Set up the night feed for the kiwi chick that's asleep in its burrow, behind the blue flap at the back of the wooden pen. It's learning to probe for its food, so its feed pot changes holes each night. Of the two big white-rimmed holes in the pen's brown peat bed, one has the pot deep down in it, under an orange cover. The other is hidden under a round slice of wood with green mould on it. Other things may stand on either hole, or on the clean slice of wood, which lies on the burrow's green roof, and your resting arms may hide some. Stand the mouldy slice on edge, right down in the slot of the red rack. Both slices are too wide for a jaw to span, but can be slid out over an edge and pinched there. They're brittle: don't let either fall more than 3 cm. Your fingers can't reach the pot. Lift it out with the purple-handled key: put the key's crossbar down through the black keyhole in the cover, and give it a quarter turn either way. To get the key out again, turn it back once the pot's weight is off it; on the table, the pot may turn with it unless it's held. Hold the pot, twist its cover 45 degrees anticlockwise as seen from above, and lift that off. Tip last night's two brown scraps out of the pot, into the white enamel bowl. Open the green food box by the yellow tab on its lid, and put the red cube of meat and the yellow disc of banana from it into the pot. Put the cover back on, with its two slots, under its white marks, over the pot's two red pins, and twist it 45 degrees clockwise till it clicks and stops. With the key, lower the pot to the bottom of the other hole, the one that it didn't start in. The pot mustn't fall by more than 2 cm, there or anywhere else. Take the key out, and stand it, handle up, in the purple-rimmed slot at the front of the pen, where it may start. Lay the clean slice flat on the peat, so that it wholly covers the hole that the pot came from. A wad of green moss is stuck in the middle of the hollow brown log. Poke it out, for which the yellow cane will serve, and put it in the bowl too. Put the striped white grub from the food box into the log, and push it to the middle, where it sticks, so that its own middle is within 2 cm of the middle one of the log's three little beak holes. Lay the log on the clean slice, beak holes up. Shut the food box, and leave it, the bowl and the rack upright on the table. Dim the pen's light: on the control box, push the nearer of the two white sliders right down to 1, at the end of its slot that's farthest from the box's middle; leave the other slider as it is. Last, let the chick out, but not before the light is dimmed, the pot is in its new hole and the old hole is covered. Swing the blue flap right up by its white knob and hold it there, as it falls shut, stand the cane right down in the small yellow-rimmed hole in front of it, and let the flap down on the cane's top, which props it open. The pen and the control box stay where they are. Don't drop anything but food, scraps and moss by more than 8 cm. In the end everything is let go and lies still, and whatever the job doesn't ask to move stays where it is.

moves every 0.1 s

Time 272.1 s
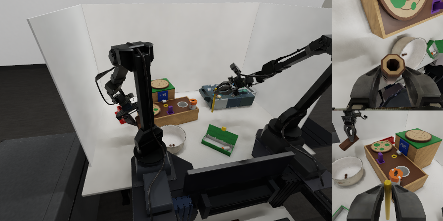C536 R565609443411544513486501401011 L471633407547588501588453505039

L516486502517514496490
L516487502517514496490
L517488502516514496490
L517489503516514496490
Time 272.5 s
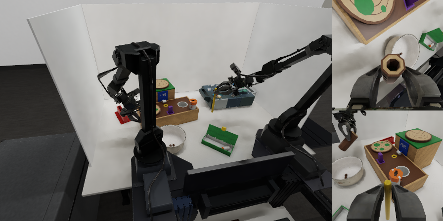C536 R565609443411544513486501401011 L477629407552585509584451478039

L518490502516514496490
L518491502517514496490
L519492502517514495490
L519492503516514495490
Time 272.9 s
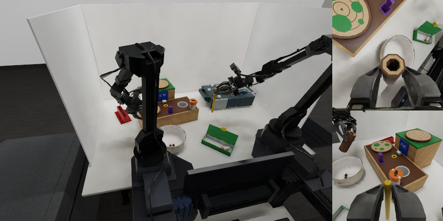C536 R565609443411544513486501401011 L483626407557580516576455453039

L520494503516514495490
L520495502516514496490
L521496502516514496490
L521496503516514495490
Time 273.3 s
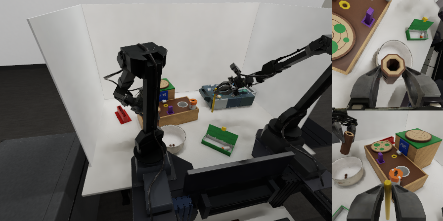C536 R565609443411544513486501401011 L490625407564575520563464431039

L521498502516514495490
L522499501516514495490
L522500501516514495490
L523501502515514495490
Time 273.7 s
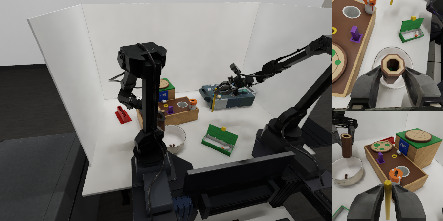C536 R565609443411544513486501401011 L497624407570568522547479414039

L521502502514513495490
L519503502512510495490
L515503501509508496490
L509501501505505497490
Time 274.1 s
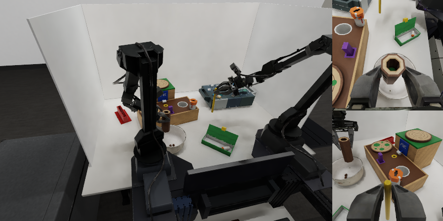C536 R565609443411544513486501401011 L503625407576562521534490406039

L508501501504504497490
L508501501505504497490
L510501501505505497490
L510501501505505497490
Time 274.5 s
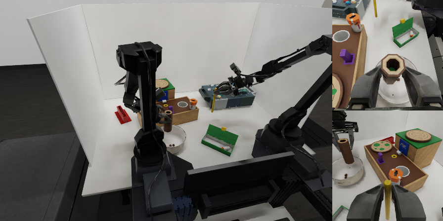C536 R565609443411544513486501401011 L505626407578560520528497404039

L510501501505505497490
L507501501504503498490
L504501501
L502501500
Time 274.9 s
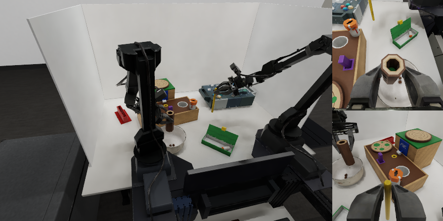C536 R565609443411544513486501401011 L507626407579558520524501403039

hold
hold
hold
L502512500
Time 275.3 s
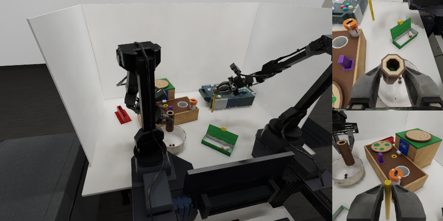C536 R565609443411544513486501401011 L507627408579558520524501403039

L503524500
L503533499
L503533500
L502522500
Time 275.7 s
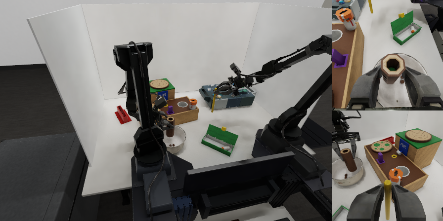C536 R565609443411544513486501401011 L508637408579557520524501403039

L502518500499500499490
L501517500
L501513500
L500511502
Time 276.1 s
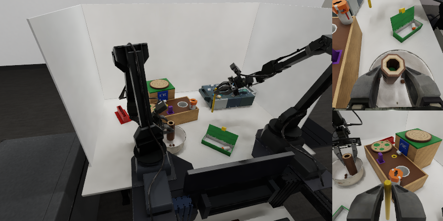C536 R565609443411544513486501401011 L509642407580557519524500403039

L499510503501500500490
L499508503
L499507504
L499507504
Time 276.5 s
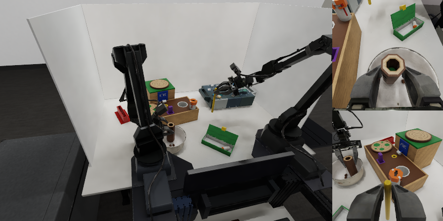C536 R565609443411544513486501401011 L509645408580557520524500403039

L499508504
L499506503
L499503502
L499500502
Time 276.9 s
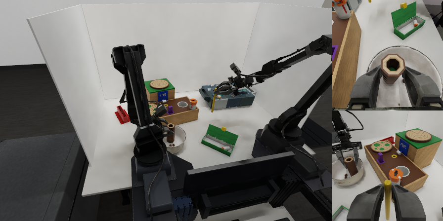C536 R565609443411544513486501401011 L509647408580557520524500403039

L499500502
L499500502
L500500499
L501500497
L501500497
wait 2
